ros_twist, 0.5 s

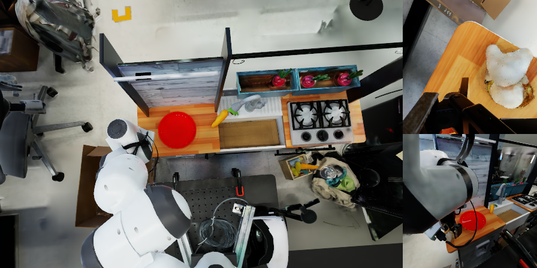R 512 301 33, -1 -2 -100, 83 55 -2, 72. Camera 385 40 1118, 14 -1 -99, -4 -100 0

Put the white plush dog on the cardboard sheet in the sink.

twist: {linear: {x: 0.000, y: -0.001, z: -0.011}, angular: {x: 0.01, y: 0.01, z: 0.01}}
gripper: {position: 0.032}
